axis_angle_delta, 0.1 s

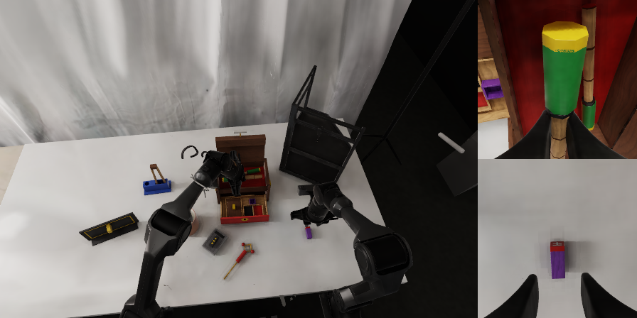R 255 -251 80, -1 0 -100, -1 -100 0, 35. L 442 -22 112, 24 -36 -90, 97 -1 26, 14. Camera -121 25 1057, 56 -4 -82, -9 -100 -1

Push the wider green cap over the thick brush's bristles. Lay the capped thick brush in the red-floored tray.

right position: 0.0 0.0 0.0; gripper: 3.7
left position: 0.2 0.1 -1.7; rotation: 0.46 -0.41 -0.79 0.8; gripper: 0.0
